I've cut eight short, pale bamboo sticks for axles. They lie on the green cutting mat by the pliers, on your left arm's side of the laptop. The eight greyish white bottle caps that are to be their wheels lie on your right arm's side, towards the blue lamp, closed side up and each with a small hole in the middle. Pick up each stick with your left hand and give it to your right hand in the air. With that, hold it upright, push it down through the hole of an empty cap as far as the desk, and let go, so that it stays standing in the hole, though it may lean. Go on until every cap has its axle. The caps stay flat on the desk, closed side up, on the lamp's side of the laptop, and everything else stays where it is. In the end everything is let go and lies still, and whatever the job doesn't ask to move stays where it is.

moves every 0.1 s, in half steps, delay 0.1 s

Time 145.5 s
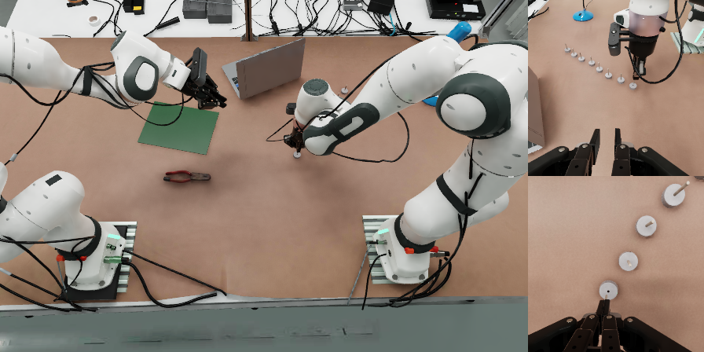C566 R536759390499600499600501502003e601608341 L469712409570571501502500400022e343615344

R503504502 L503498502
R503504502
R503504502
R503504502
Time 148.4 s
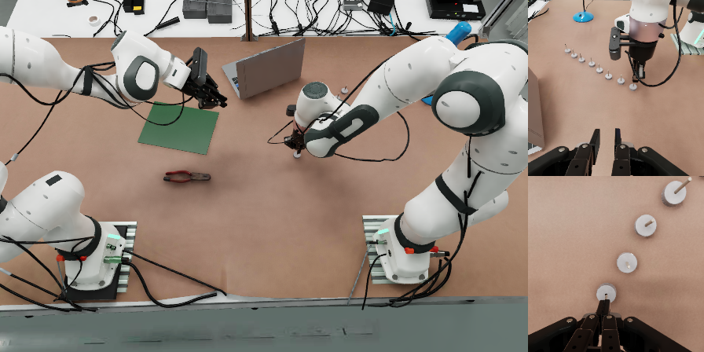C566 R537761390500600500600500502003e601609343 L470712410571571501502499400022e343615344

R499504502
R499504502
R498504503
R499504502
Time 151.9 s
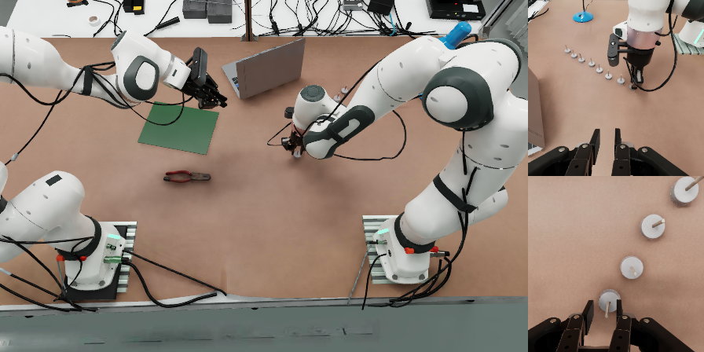C566 R535765391499600501600501502031e599611345 L470712410571571501502499400022e343615344

R512372491
R519360493
R522370490
R523384488
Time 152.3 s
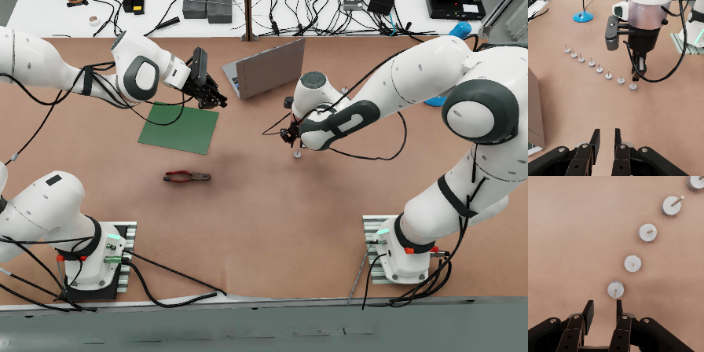C566 R534747392499600501600501501031e603605334 L470712410571571501502499400022e343615344

R522412487
R522436487
R519460488
R516474486493498500500
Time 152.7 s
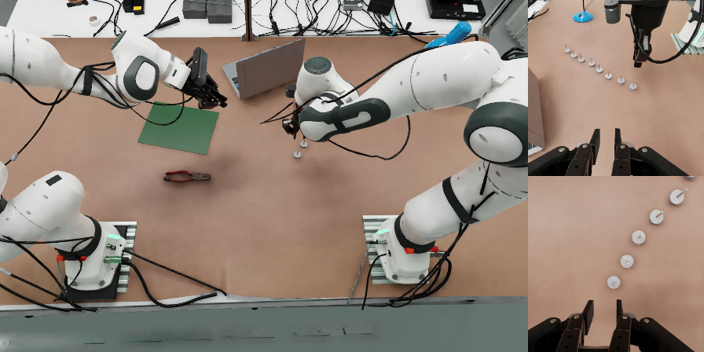C566 R535736392500600503600500501031e606602324 L470712410571571501502499400022e343615344

R514482488493498500500
R513486487495498501500
R512486488
R512486488
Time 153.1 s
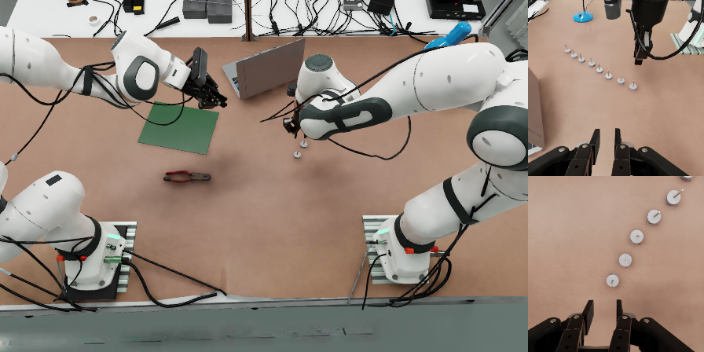C566 R535735392500600502600500501031e606601323 L470712410571571501502499400022e343615344

R512484488
R512484488
R512484488
R512484488495498501500
R512484488495498501500
R512486491
R509490494
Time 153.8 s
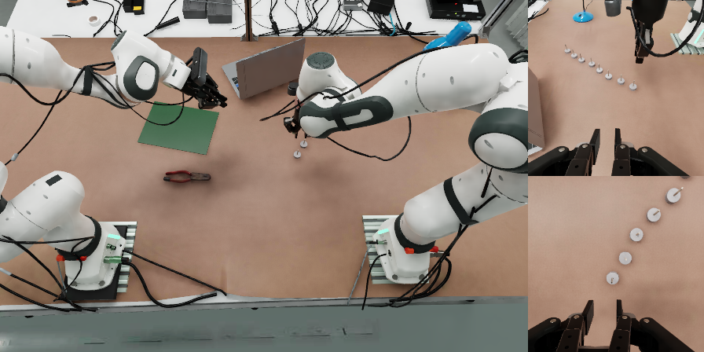C566 R536733391500600500600500501031e607601322 L470712410571571501502499400022e343615344

R506496494
R504500493
R506502494
R507502497
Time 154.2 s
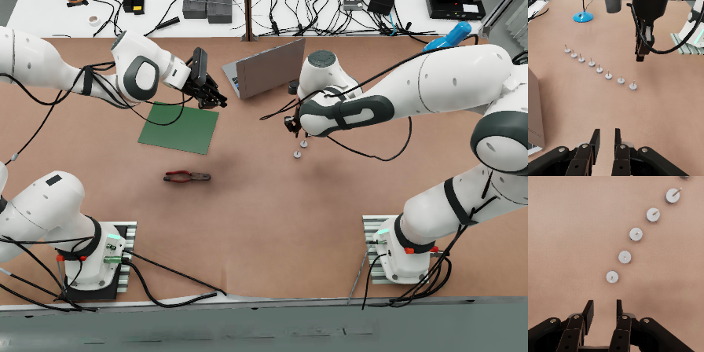C566 R536733391500600500600500502031e607601321 L470712410571571501502499400022e343615344

R507502497
R504500498
hold
hold
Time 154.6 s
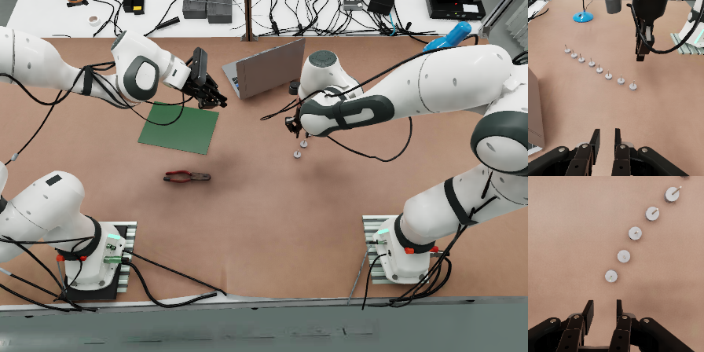C566 R537733390500600499600500502031e607601320 L470712410571571501502499400022e343615344

hold
hold
hold
hold
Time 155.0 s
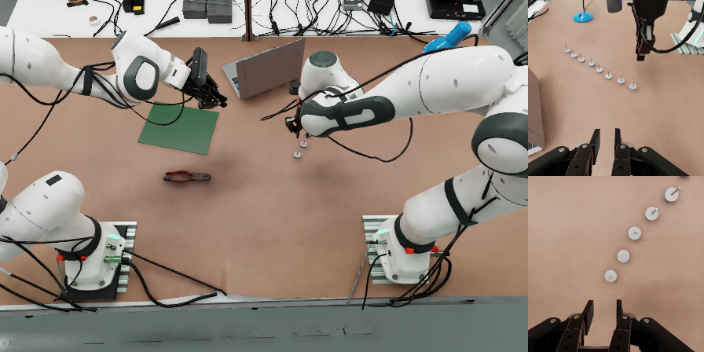C566 R537733390500600500600500502031e607601320 L470712410571571501502499400022e343615344

hold
hold
hold
hold
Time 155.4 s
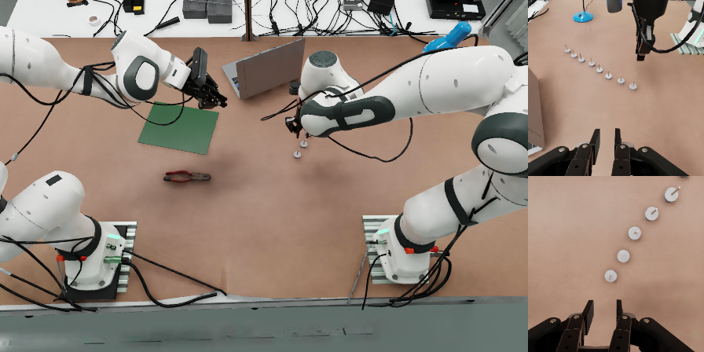C566 R537733390500600500600500502031e607601320 L470712410571571501502499400022e343615344

hold
hold
hold
hold
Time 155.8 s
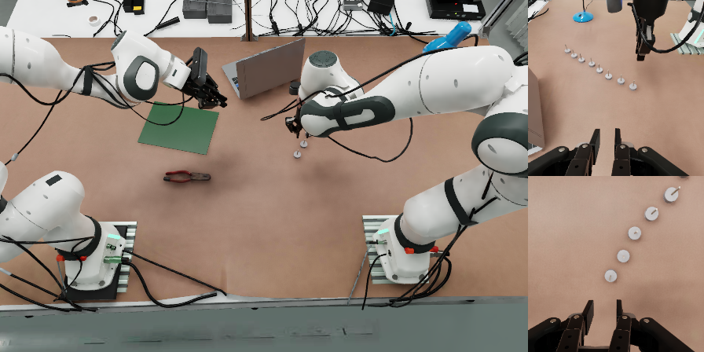C566 R537733390500600500600500502031e607601320 L470712410571571501502499400022e343615344

hold
hold
hold
hold
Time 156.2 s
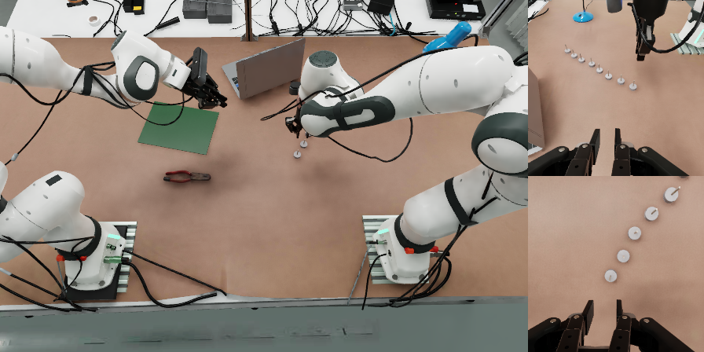C566 R537733390500600500600500502031e607601320 L470712410571571501502499400022e343615344

done
